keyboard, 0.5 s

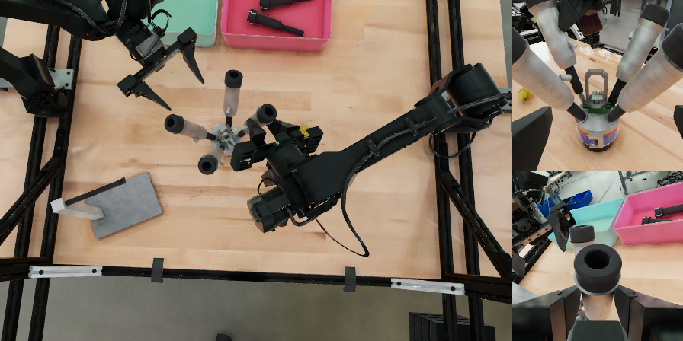R 9 721 239, -47 38 80, 86 40 31, 30. L -140 738 305, 65 26 -72, -74 0 -67, 79. Camera 884, 0 98 20, 100 0 0

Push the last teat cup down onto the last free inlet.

R> a2 f6 x30
